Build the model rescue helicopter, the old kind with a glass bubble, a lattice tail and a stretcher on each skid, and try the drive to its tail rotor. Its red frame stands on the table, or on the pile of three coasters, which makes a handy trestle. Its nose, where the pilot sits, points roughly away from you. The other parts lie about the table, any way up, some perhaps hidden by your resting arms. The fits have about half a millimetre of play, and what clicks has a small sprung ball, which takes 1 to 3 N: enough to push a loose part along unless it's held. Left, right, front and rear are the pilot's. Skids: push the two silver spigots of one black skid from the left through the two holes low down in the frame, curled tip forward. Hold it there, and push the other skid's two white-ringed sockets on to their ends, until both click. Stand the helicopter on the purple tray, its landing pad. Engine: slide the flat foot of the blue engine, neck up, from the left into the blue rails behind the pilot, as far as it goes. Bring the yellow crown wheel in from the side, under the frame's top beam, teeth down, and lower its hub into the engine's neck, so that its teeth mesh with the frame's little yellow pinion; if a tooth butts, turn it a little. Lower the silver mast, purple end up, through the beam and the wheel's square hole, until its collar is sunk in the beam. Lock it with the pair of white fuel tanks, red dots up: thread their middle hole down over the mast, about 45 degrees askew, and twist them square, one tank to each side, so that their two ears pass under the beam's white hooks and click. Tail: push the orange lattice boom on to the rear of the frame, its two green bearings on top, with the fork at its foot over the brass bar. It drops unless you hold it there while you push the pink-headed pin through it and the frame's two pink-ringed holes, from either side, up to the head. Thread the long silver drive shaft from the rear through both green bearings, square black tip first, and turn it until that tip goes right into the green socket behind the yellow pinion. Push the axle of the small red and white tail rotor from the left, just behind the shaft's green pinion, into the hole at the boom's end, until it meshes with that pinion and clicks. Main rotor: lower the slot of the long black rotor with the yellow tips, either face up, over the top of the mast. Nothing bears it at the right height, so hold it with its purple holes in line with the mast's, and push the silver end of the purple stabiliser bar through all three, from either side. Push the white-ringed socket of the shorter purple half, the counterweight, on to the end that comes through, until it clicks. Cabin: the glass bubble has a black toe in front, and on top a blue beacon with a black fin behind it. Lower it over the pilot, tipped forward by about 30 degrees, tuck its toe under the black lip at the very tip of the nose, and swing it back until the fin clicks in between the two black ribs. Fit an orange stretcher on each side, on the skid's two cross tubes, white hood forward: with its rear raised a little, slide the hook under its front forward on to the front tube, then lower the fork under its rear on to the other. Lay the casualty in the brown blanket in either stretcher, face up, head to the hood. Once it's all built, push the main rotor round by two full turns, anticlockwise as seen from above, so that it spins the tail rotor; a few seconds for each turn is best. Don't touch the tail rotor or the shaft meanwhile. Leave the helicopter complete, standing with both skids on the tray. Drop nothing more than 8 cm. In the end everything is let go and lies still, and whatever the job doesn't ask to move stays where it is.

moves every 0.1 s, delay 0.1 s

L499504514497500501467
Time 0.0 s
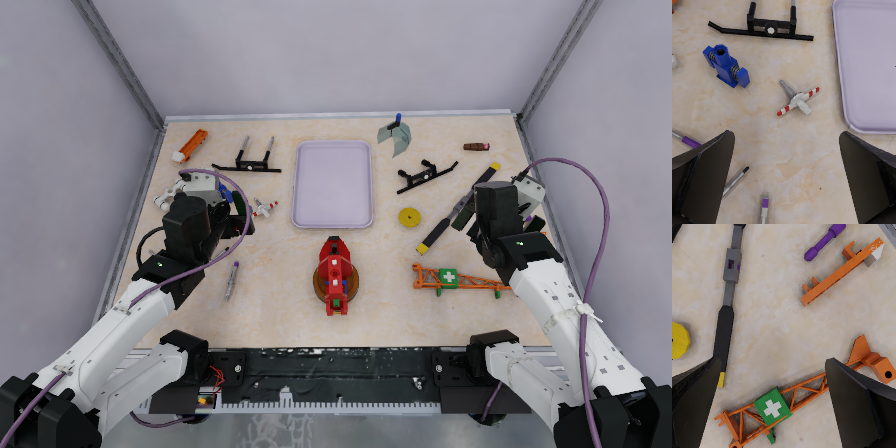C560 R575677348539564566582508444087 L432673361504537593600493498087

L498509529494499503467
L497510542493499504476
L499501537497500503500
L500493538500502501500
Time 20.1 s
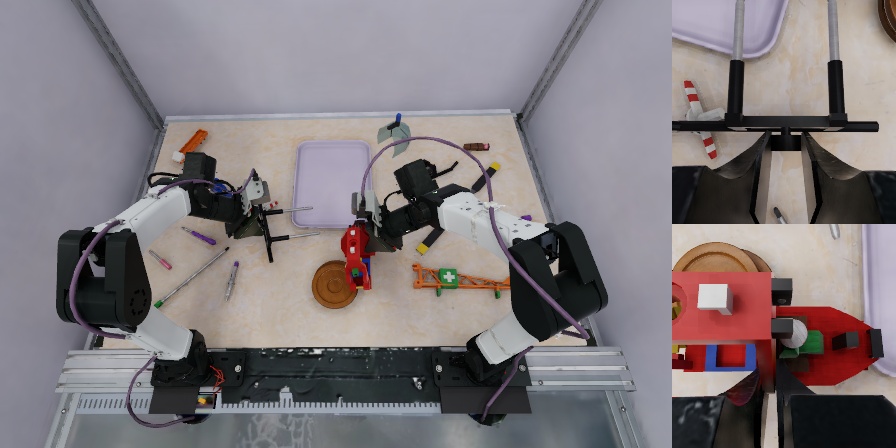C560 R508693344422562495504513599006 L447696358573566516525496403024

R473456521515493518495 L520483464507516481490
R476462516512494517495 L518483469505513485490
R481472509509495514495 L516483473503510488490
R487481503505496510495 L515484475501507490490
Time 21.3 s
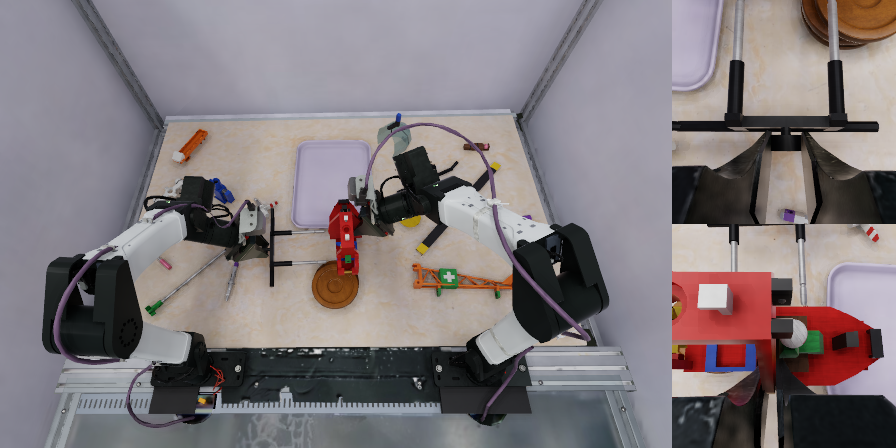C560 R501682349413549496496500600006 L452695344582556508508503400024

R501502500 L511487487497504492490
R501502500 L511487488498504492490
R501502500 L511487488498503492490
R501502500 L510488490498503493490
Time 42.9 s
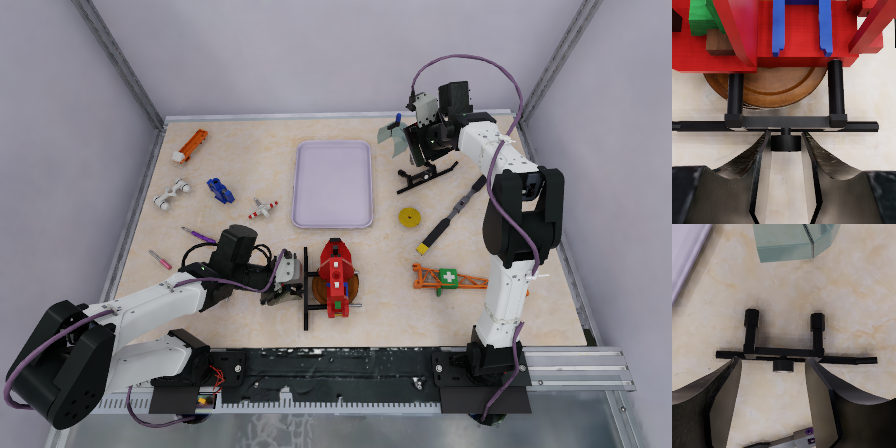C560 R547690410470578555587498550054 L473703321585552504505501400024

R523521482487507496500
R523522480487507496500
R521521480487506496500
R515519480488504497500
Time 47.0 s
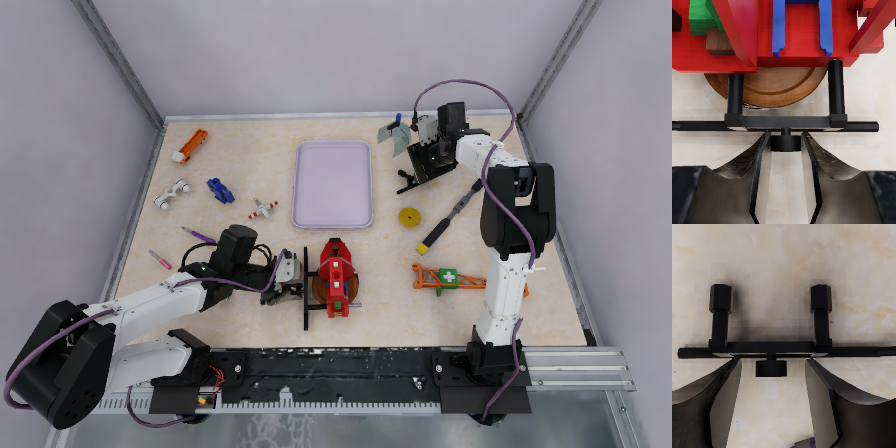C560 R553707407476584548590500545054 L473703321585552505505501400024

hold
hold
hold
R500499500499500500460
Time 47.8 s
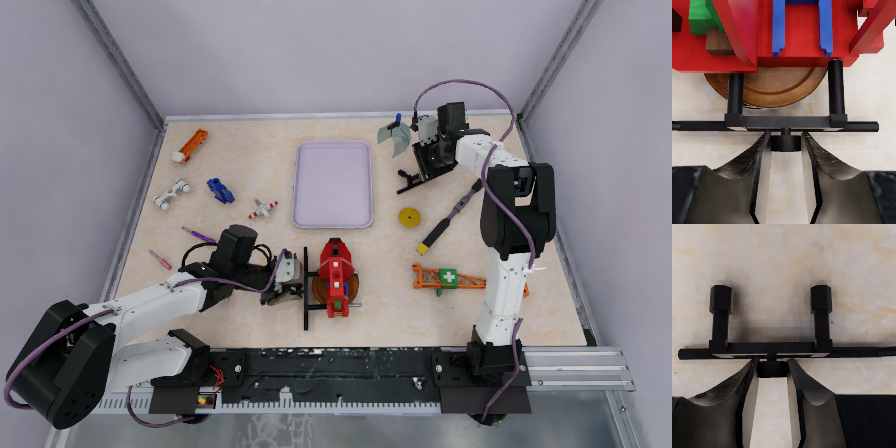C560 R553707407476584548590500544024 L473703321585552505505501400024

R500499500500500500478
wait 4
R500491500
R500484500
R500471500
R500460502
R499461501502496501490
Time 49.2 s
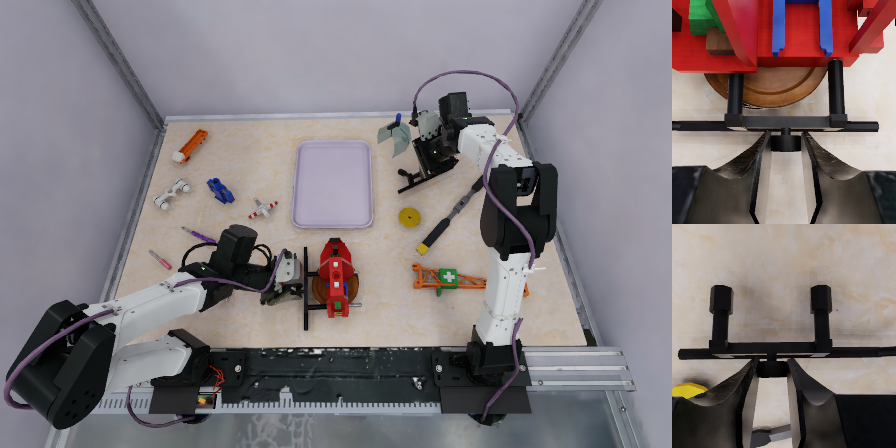C560 R551701404473587541587504549024 L473703321585553505505501400024

R488466463505472506490
R492470470505478506490
R491475467505479506490
R490481464505479507490
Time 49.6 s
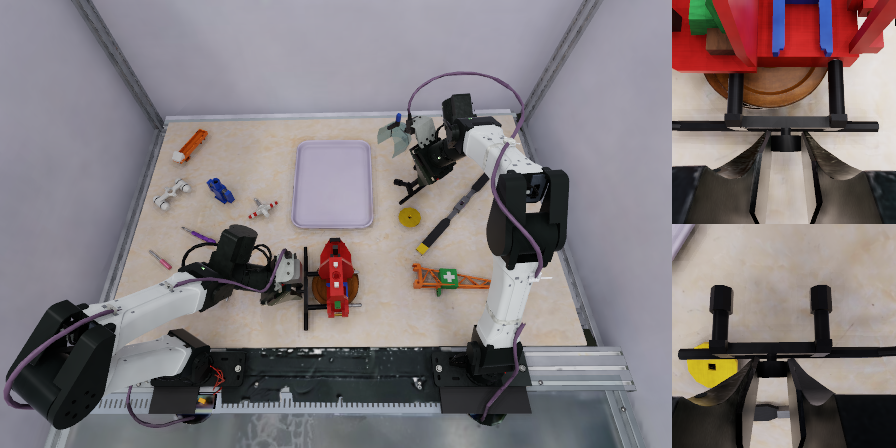C560 R548696395461586533574508567024 L473703321585553505505501400024

R491486461504480507490
R489483459505480508490
R487481460507480509490
R487483458507480509490
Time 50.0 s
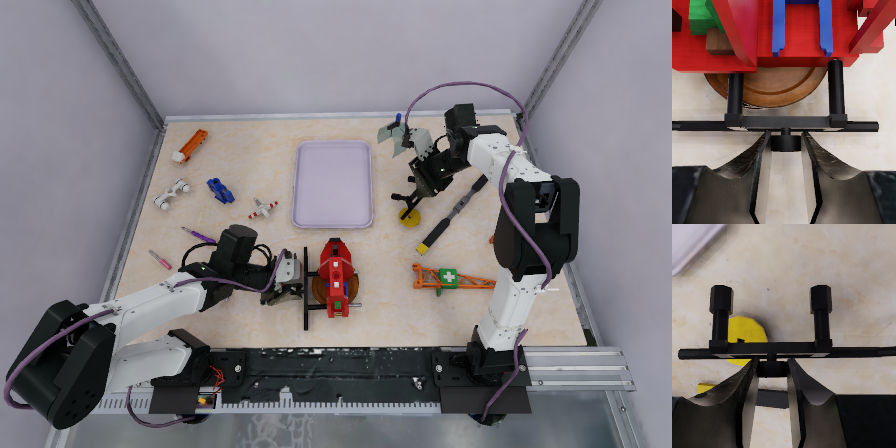C560 R545695384452584525562512578024 L473703321585553505505501400024

R485485455507480510490
R484487455508479511490
R483489453507480511490
R482490453508480512490
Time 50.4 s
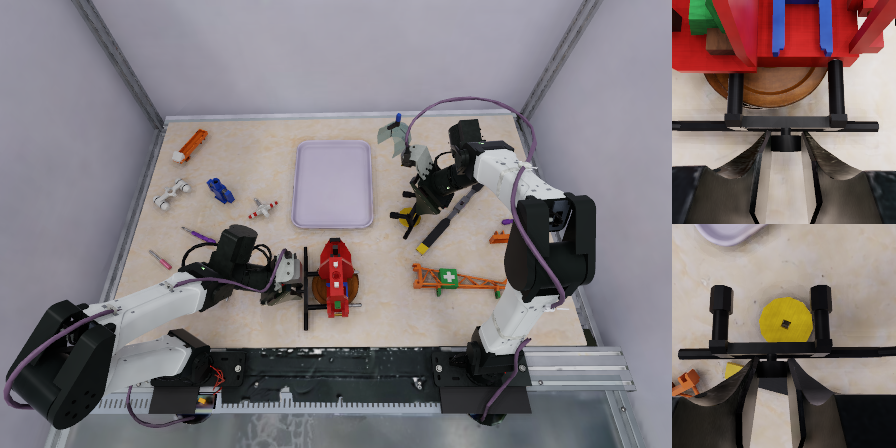C560 R543694370444580519548513587024 L473703321585553505505501400024

R482491453508480513490
R481492455508480513490
R480493455508480514490
R479495453508480514490
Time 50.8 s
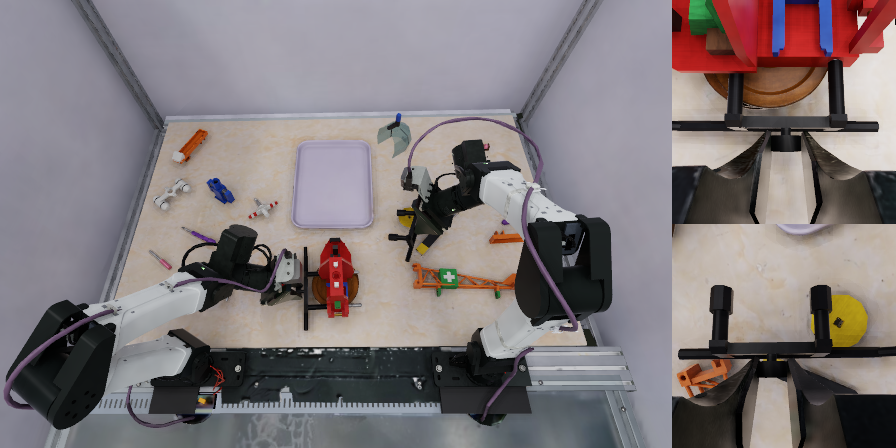C560 R540694357435575512533513594024 L473703321585553505505501400024

R480496456507482514490
R480497456508482515490
R480498456509482517490
R481499458509484517490
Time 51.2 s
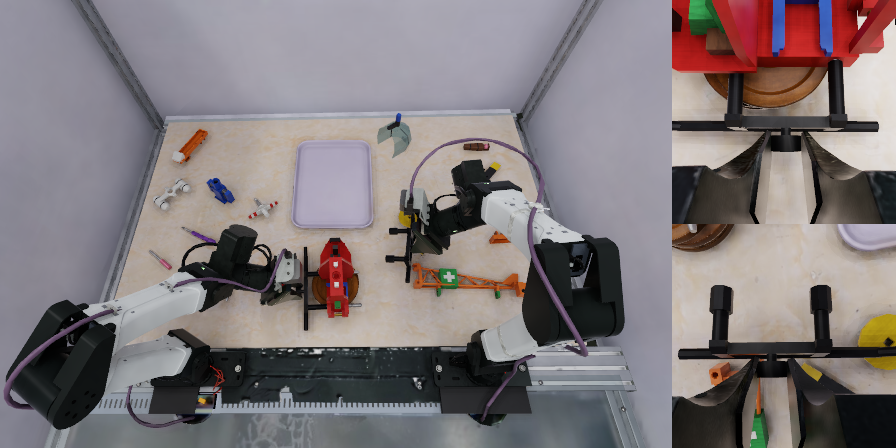C560 R536696345428569505517511598024 L473703321585553505505501400024

R481501460510484518490
R481501466511485518490
R482502469511486518490
R485499479509490515490
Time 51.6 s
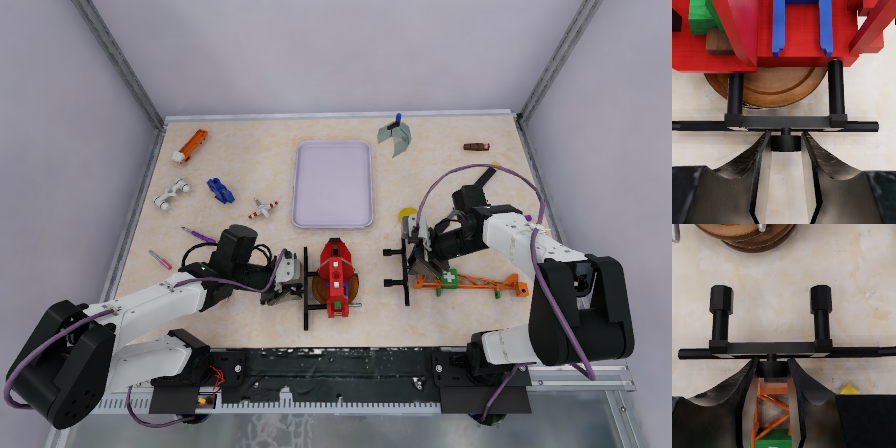C560 R533699333421561498504508600024 L473703321585553505505501400024

R485498484507492512490
R484499488506494510490
R484501486504495509490
R487501487503496508490
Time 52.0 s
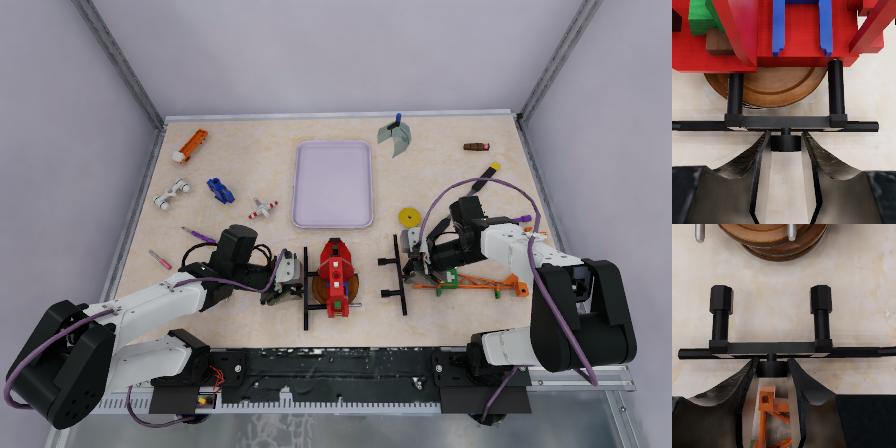C560 R531702329418557495497503600024 L473703321585553505505501400024

R487498491502498507490
R486495494502499507490
R484494494501499507490
R485495494500500507490
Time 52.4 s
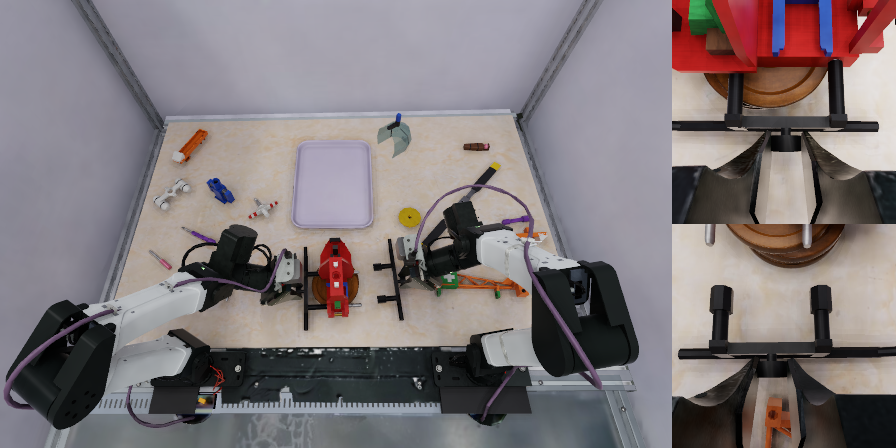C560 R528703327418556494494502600024 L473703321585553505505501400024

R486495494500500506490
R489495494500500506490
R491495495500500506490
R494495495500500505490
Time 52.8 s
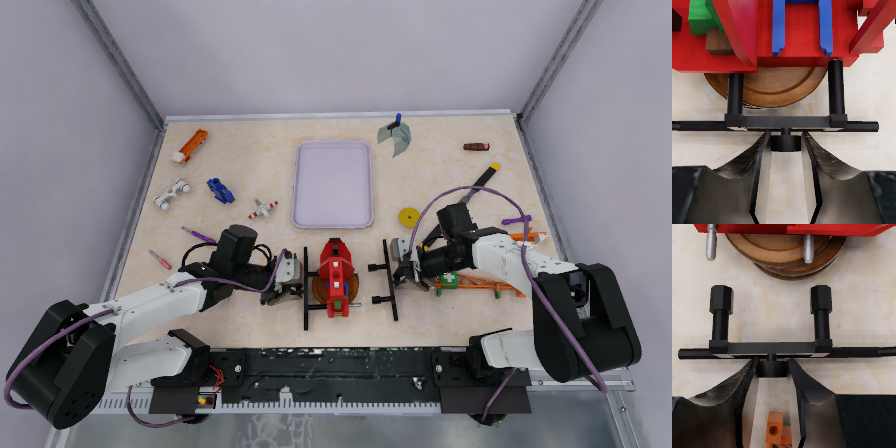C560 R525703327417555494494501600024 L473703321585553505505501400024

R495496494500499505490
R496496493499499505490
R496496493499499505490
R496496493500499505490
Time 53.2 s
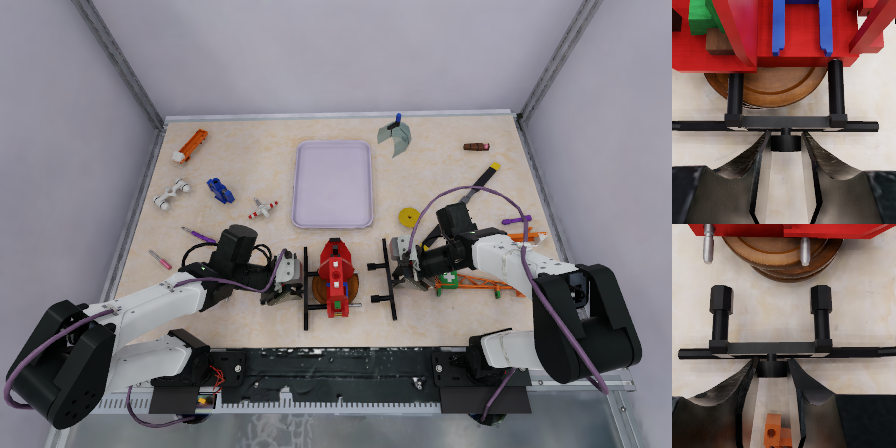C560 R525703327417555494494501600024 L473703321585553505505501400024

R497495496500499504490
R498496498500499503490
R498498500
hold
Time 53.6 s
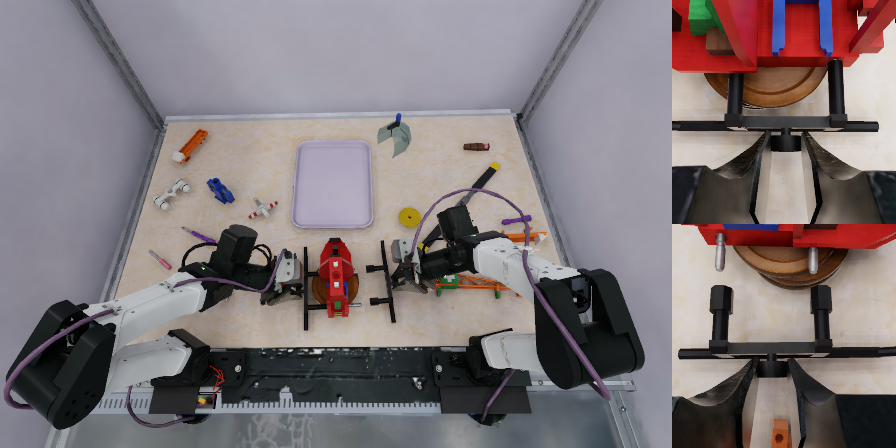C560 R524702325415551494493501600024 L473703321585553505505501400024

hold
hold
hold
hold
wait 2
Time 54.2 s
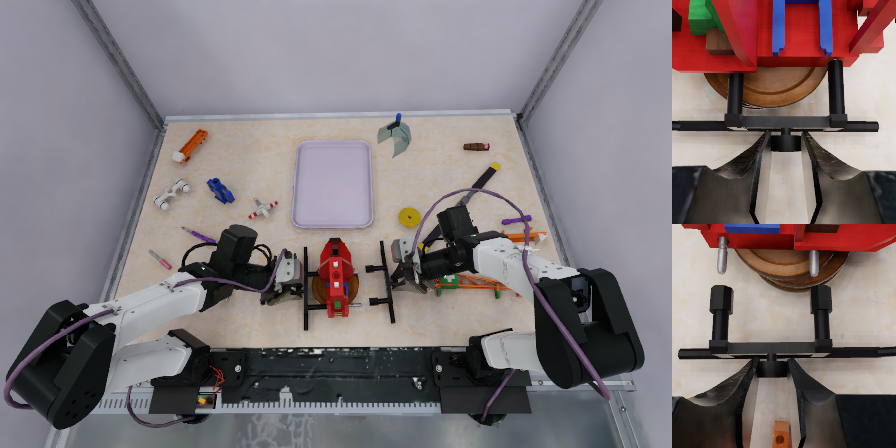C560 R524702325414551493493502600024 L473703321585553505505501400024

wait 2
R501499502
R498501500501501500490
R496502498502501501490
R494504496
R492504494
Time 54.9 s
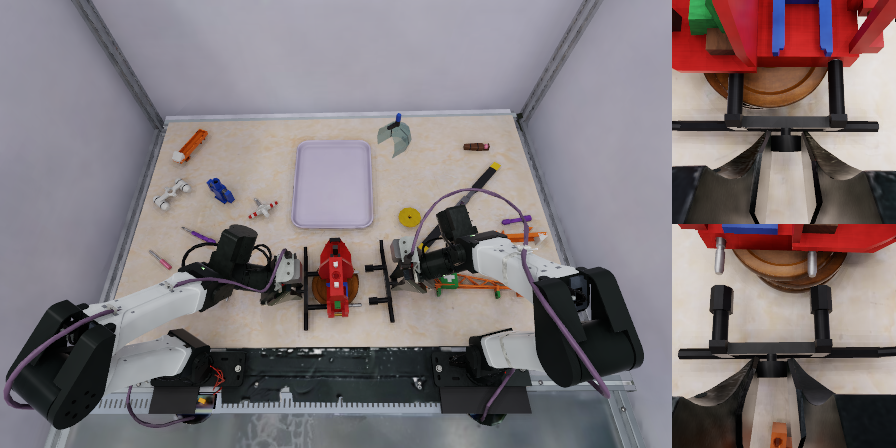C560 R523702326414551494493501600024 L473703321585553505505501400024

R491503495500502501490
R491502498
R494502499
R497502499
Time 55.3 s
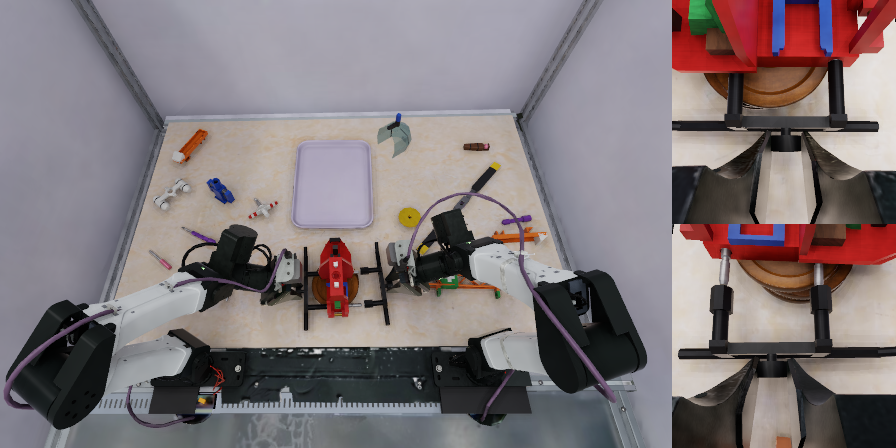C560 R520703324413549493493501600024 L473703321585553505505501400024

R499503499
R499503499
R500502499
hold
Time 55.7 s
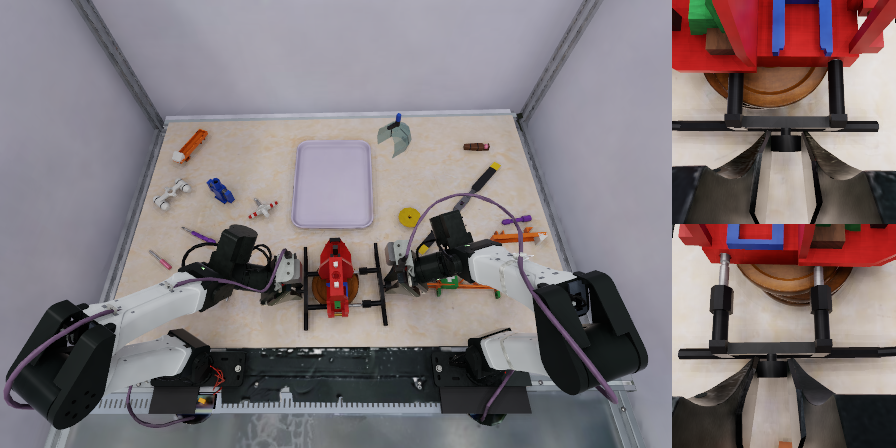C560 R519703324413549494494501600024 L473703321585553505505500400024

hold
hold
hold
hold
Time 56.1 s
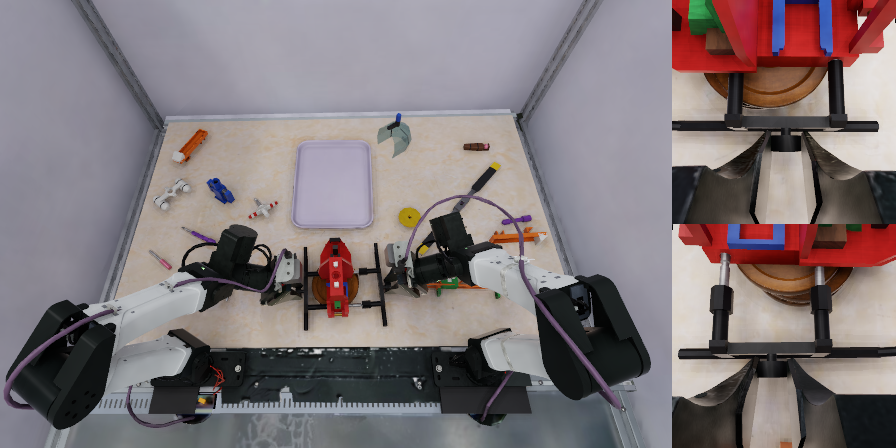C560 R520703324413549495495501600024 L473703321585553505505500400024

hold
hold
hold
R501501500
R503501500
R502501500
R502501500
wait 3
R499500499
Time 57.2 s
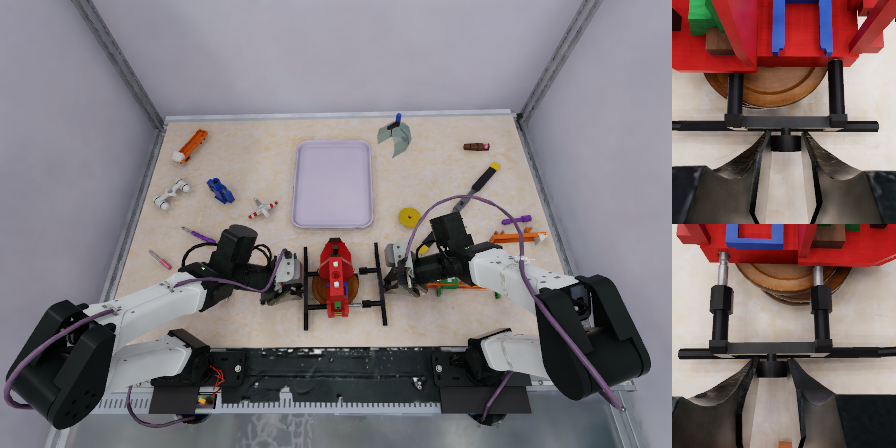C560 R520703324413550495495500600024 L473703321585553505505500400024

R497500498
R496500499
R496500500
R496500501
R497500501
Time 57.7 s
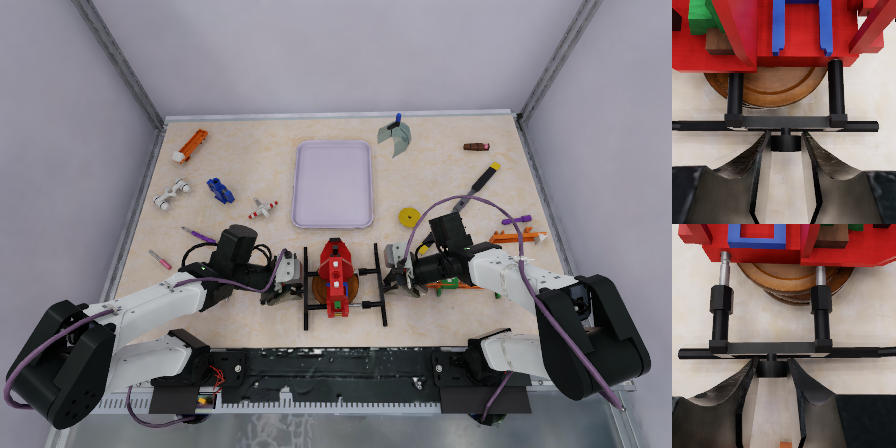C560 R519703324414550495494500600024 L473703321585553505505500400024

R497500501
R498500501
R498500501
hold
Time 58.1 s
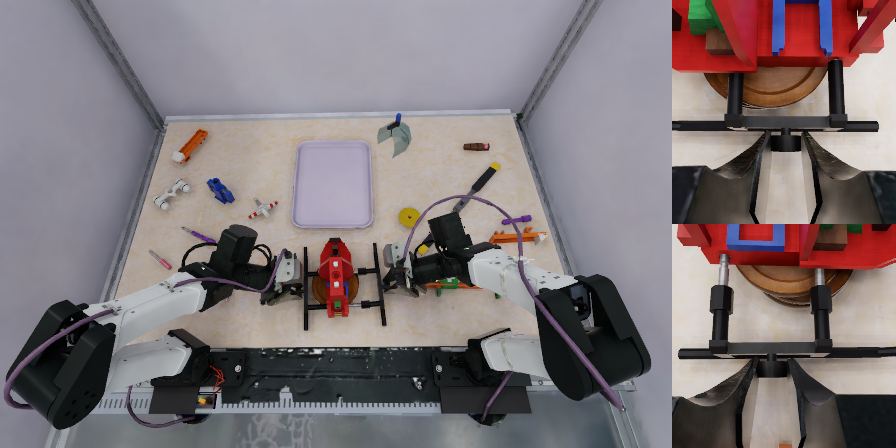C560 R519703324414550495494500600024 L473703321585553505505500400024

hold
hold
hold
hold
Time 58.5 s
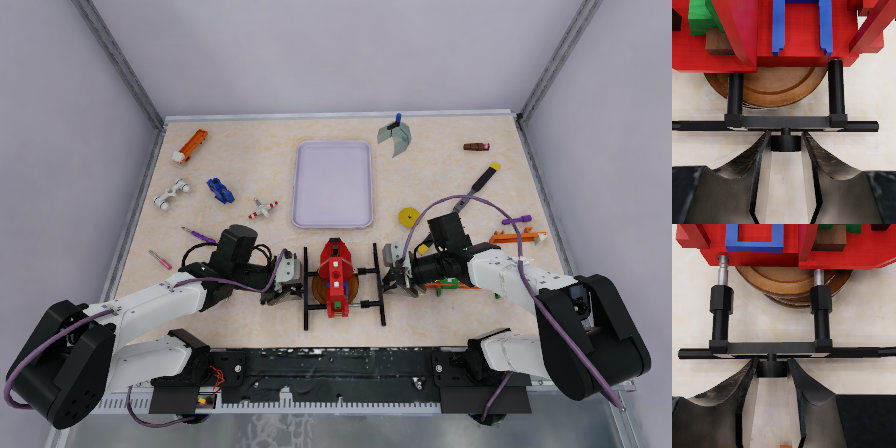C560 R519703324414550495495501600024 L473703321585553505505500400024

R496500500
R492499500
R489499500
R488499500
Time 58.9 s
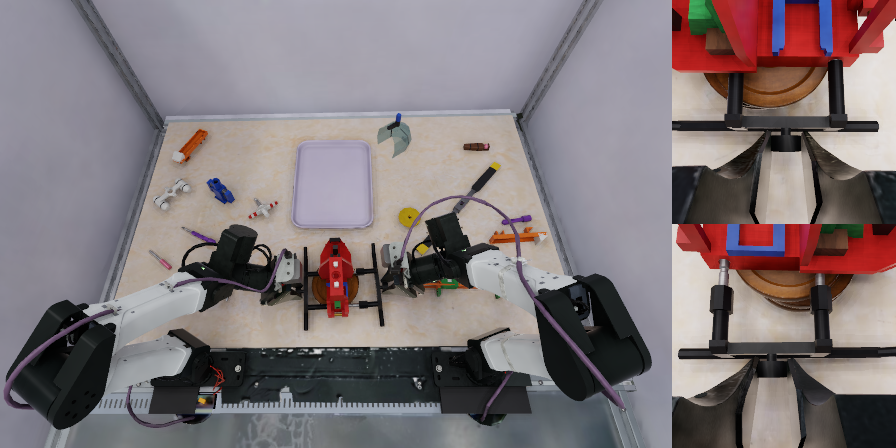C560 R517703324414550495494500600024 L473703321585553505505500400024

R488499500
R488498500
R490498501
R490498501
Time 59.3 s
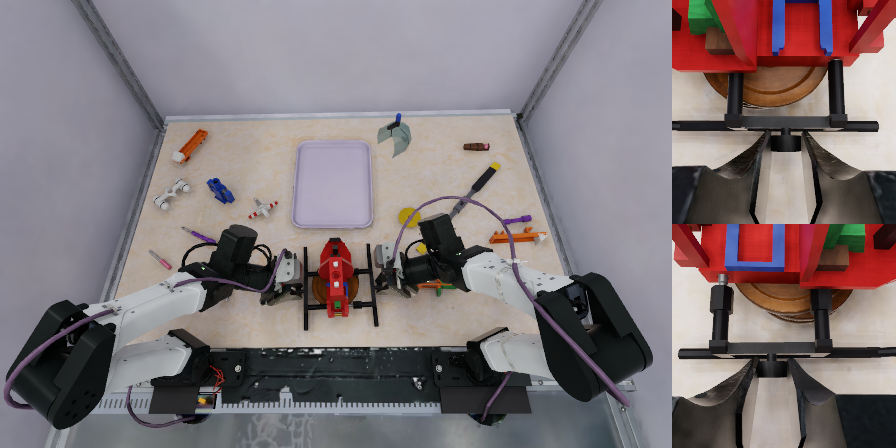C560 R514703324414551495495500600024 L472703321585553505505500400024

R489498500
R490498500
R492498500
R493498500
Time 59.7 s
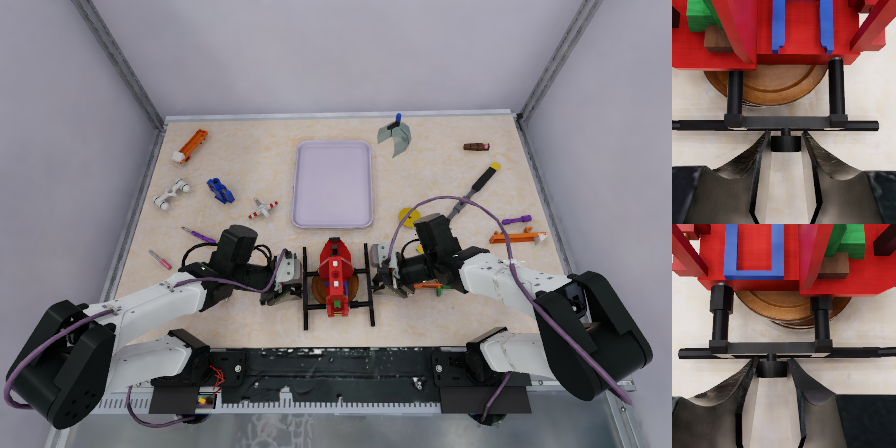C560 R512703324414551496496500600024 L472703321584554505506500400024

R495498500
R497499500
R497499500
R497499500
R497498500
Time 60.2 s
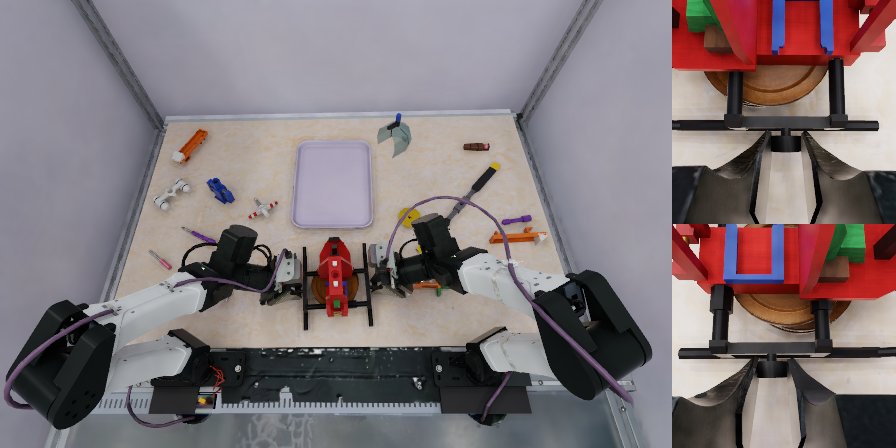C560 R512703324414551496496500600024 L472703321584554505506500400024

R497498499
R498498499
R498498499
R498498499
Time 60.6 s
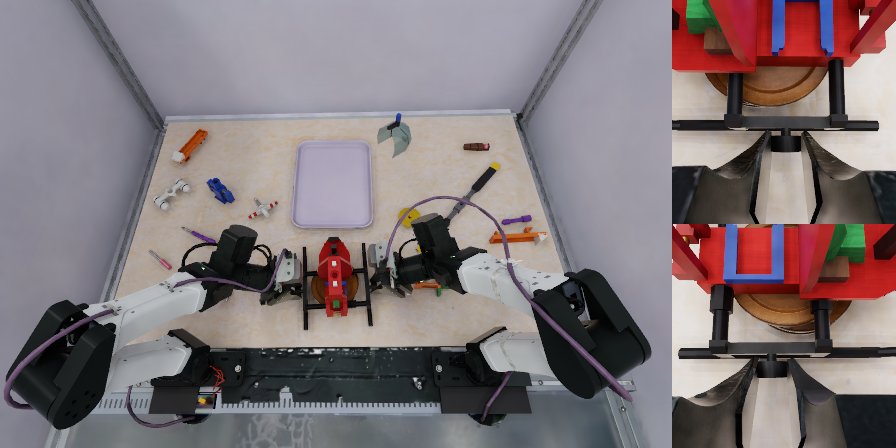C560 R511703324414551496496500600024 L472703321584554505506501400024

R499498499
R499498499
R499498499
R499498499
R499498499
R499499499
R499499499
R499491500 L501491500
R499483500500500500490 L501483499500500500490
R499476511 L500477510
R499471522 L499471522
R499472539502501500490 L499473539
R499477548503501501490 L500477549504500499490
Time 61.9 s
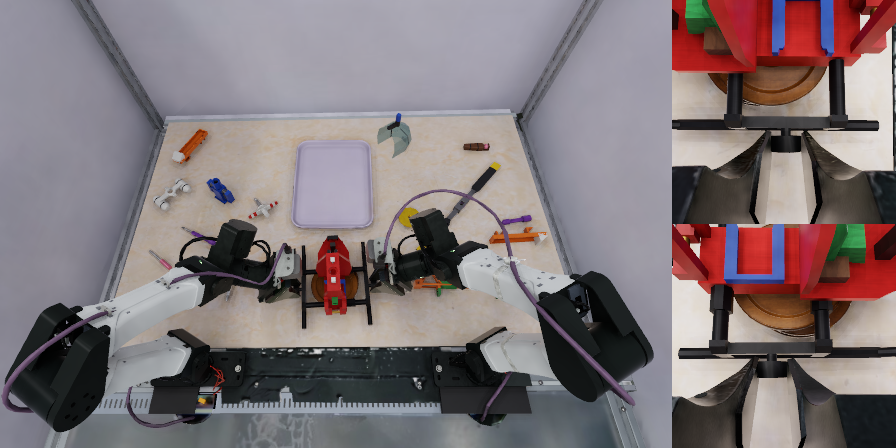C560 R511699325415552495496503600024 L471700323583555504506498400024

R500484537503500502490 L502483537503501498490
R500487536502500502490 L502485536503501498490
R501487538502500503490 L502485538503502497490
R501487535 L502485534502502497490
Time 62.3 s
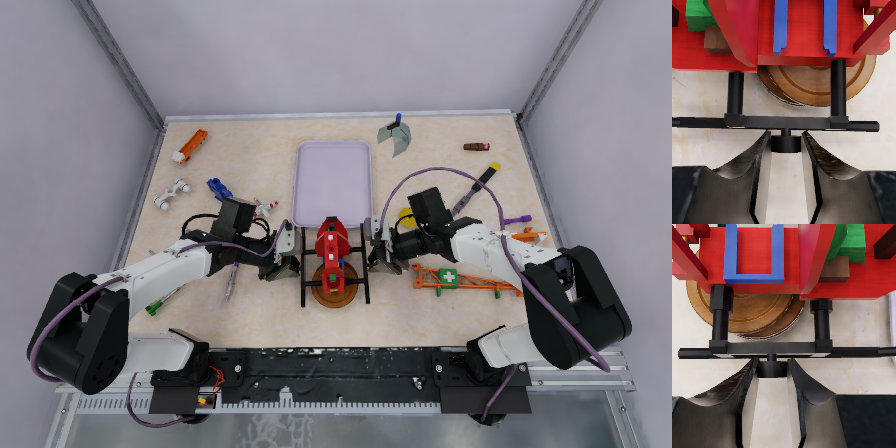C560 R510697336415553496497502600024 L471698335582556504507498400024

R501487540503500503490 L503485540504502496490
R501486541502499502490 L502484540503502496490
R501486535 L502484534502502496490
R501486539502499503490 L502484538502502496490
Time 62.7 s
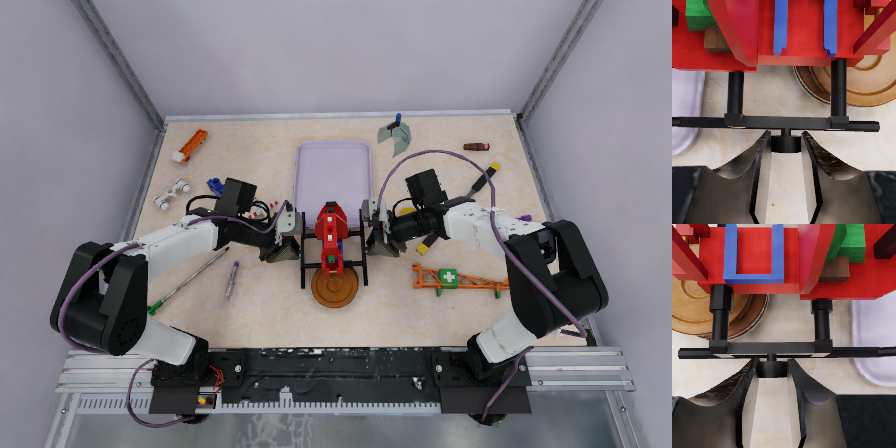C560 R510697348415553497498501600024 L470698346582557505506499400024

R502486538 L503484538502502496490
R503487532 L503485530501502496490
R501489536 L502486535501502496490
R502489537500500503490 L502486535500502496490
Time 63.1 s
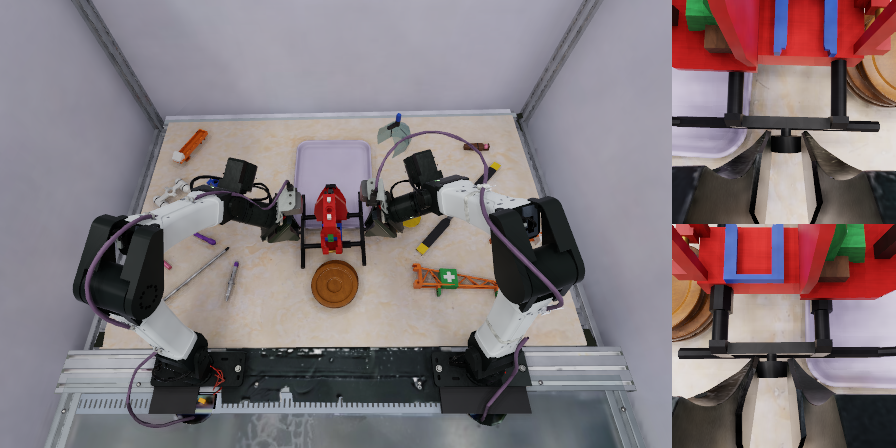C560 R509697359415553498498500600024 L470698358582557505506501400024

R503489532 L503486530500502496490
R503490535 L503487534501503496490
R503490535 L503488533500503496490
R503489531 L503487528499502495490
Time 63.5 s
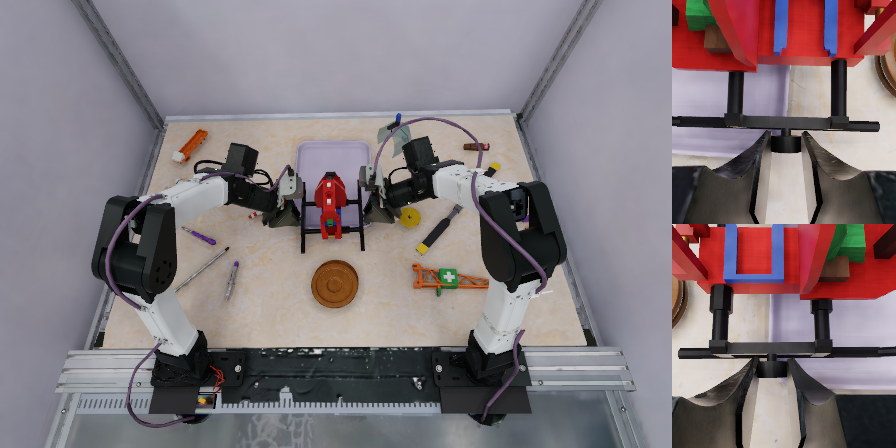C560 R509697370415552499499500600024 L469698369582557505506501400024

R503490534 L502488532500502495490
R504490533498500502490 L502488531499502495490
R504488529 L503486526499503495490
R504489533 L503487531500503496490
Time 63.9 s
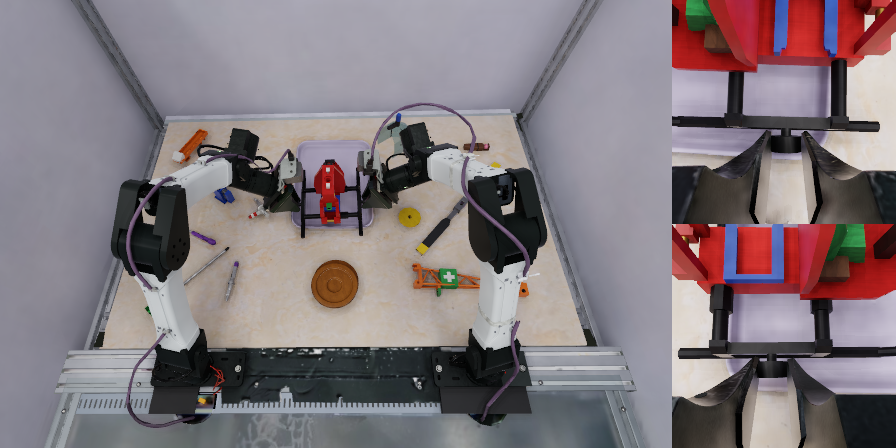C560 R508698382415553500499499600024 L468699381582557505505501400024

R505489530498500502490 L503487528498503496490
R505488528498500502490 L504486525499503495490
R505492525 L504489522499502495490
R505493518497500502490 L503491514498502495490
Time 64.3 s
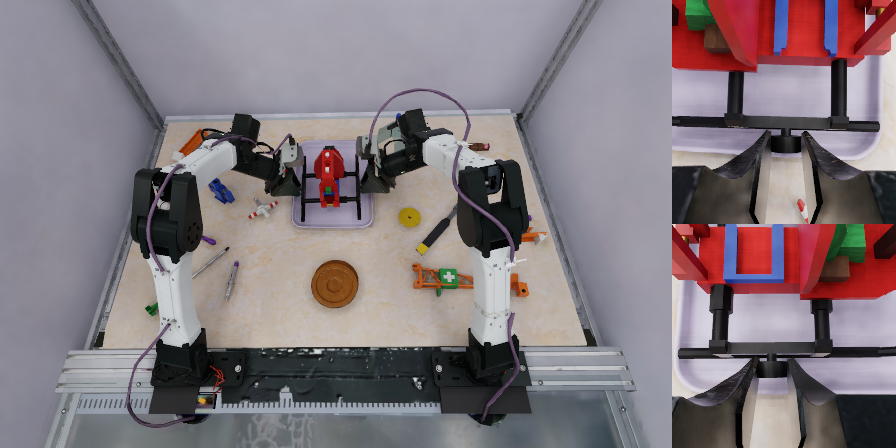C560 R508699393415553501500498600024 L468700392582557505505502400024

R506493517497500503490 L504491514498502495490
R507494515498500503490 L504492513499503495490
R507494511498500503490 L505492508498502495490
R507493508498500503490 L504490505499502495490
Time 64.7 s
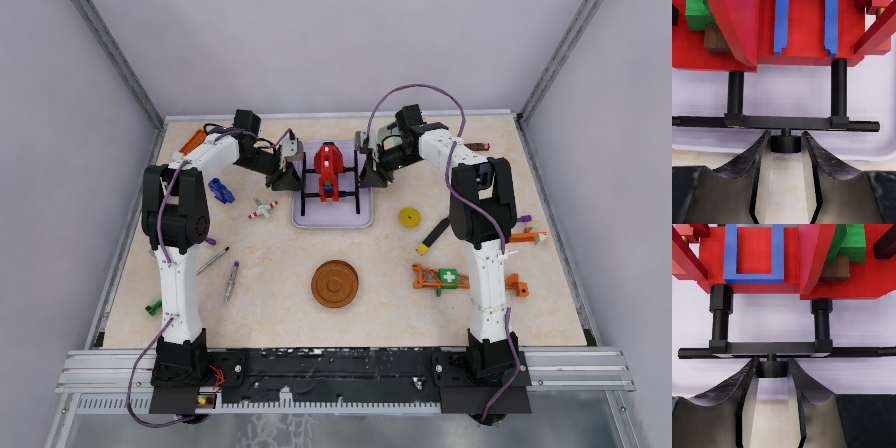C560 R507702398415553500500499600024 L467703398582557505505501400024

R506492506 L505489503499502495490
R506489505 L505486502500502495490
R507490504 L505487501500502495490
R507491502 L505488499500502495490
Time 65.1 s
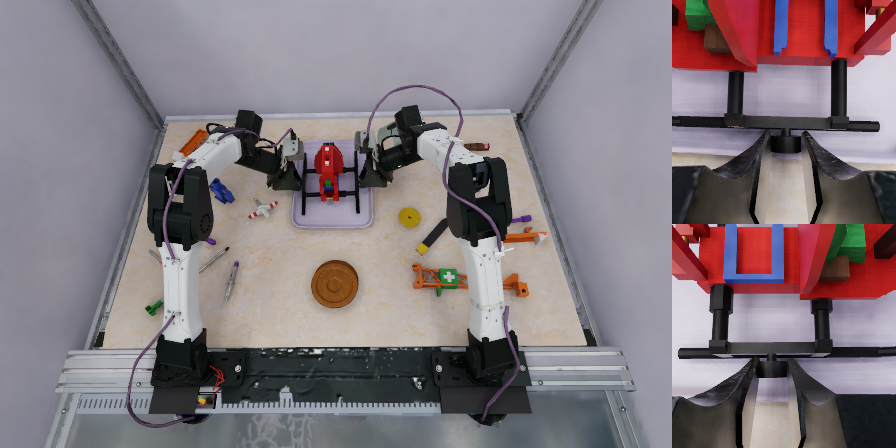C560 R507704400415553500500500600024 L467706399582557504505500400024

R507493502 L505490499500502495490
R507492502 L505490499501502495490
R507491502 L505489499501502495490
R507491502 L505489499501502495490
R507491502 L505489499501502495490
R507491502 L505489499501502495490
R507491502 L505489499501502495490
R505492501 L505489499501502495490
R503492501 L505489499501502495490
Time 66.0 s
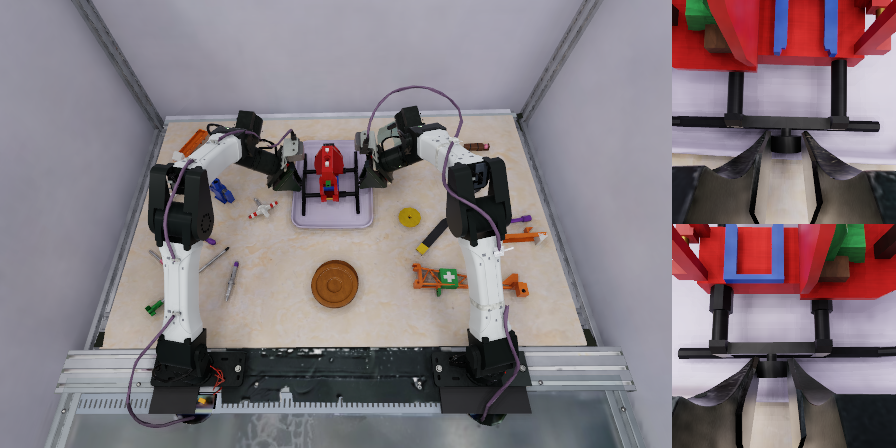C560 R507705400415552499500501600024 L467706399582557503504500400024

R503493501 L504490499500502496490
R501494501 L503492500500501497490
R500495502 L501493500
R499497500 L500496499
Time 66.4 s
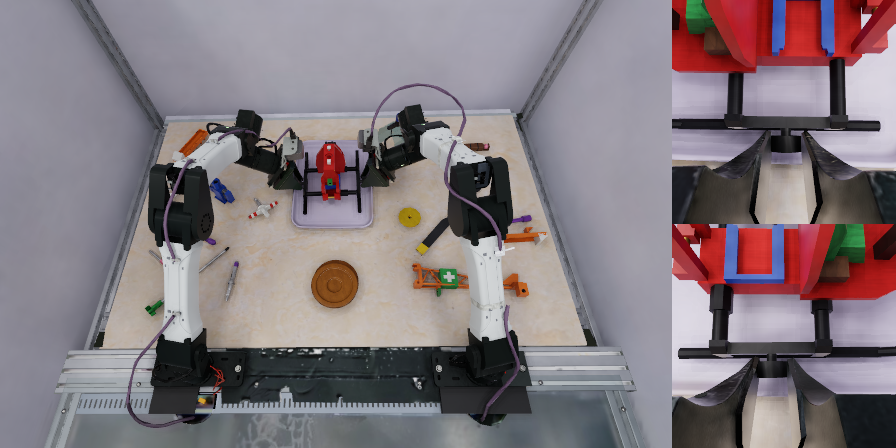C560 R508703400414551499499502600024 L468704399584554503503501400024

R499498500 L500497499
L500498499
L500498499
hold
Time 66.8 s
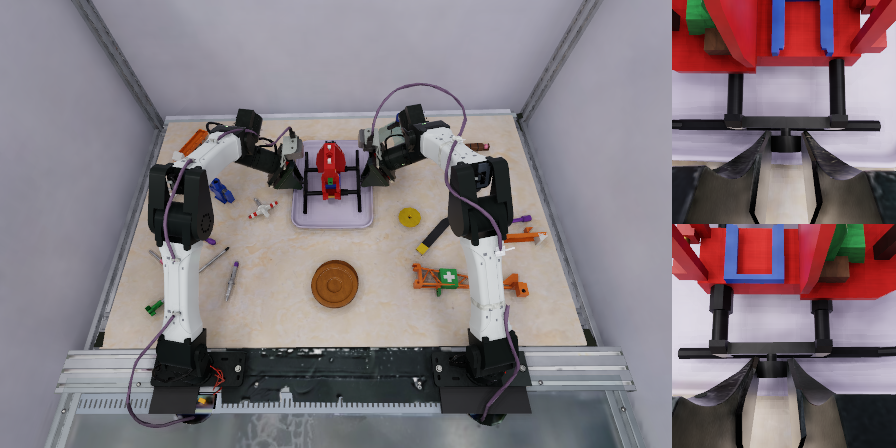C560 R509703400414550499499502600024 L469704399584554502503501400024

hold
R500503500 L501503499500500500490
R500506500 L503506498501501501490
R501510500502500501490 L503509498
R501513500 L503512498502501501490
R501513499502500501525 L502512498502500501525
R500511498501500500525 L501512498501500501525
R500509498501500500524 L501510497501500501523
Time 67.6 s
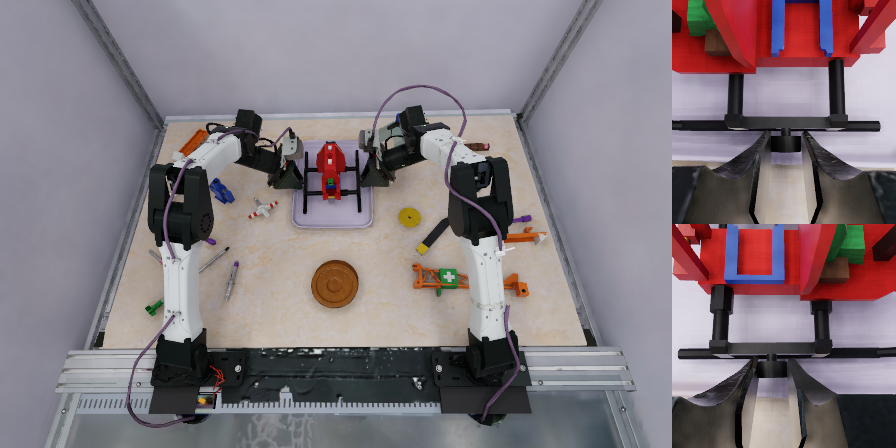C560 R507703401411546499498499600046 L470703401586551504502504400046

R504514497499502496500 L497514494498499505500
R507517496498502494500 L494517492497498507500
R508519495497503493500 L494518491496498508500
R508517496497503493500 L493518491496498508500
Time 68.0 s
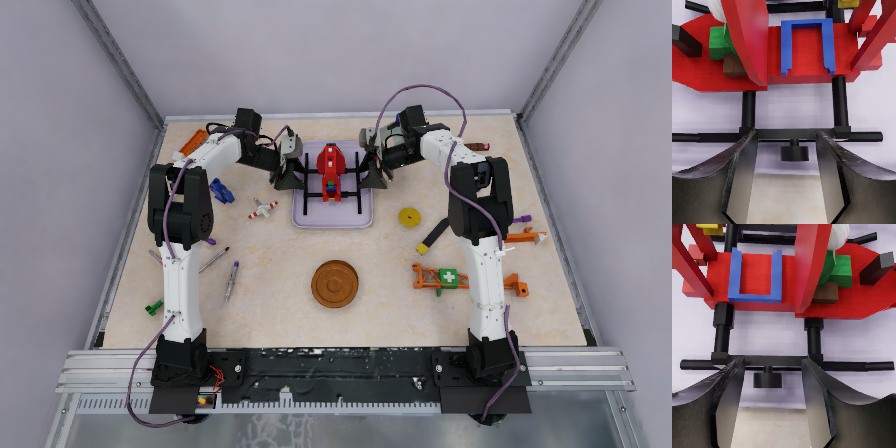C560 R506702401410544499497497600048 L470702401587548504501506400048

R511516496497503493500 L489517493495498508500
R513515496496503493500 L485516494495497508500
R512514497496503493500 L486515495495497508500
R516509497497502493500 L481510495496497508500
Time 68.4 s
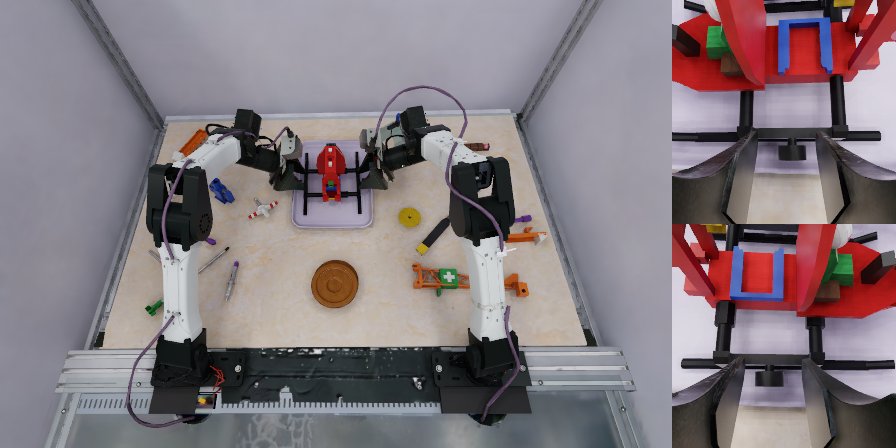C560 R507702401410544499497496600048 L470702401587548504501507400048

R520503498497502493500 L477505495496498507500
R518500500498502495500 L478505495496498507500
R515498503500502496500 L482501499498498506500
R510497505502502496500 L487500502500498505500
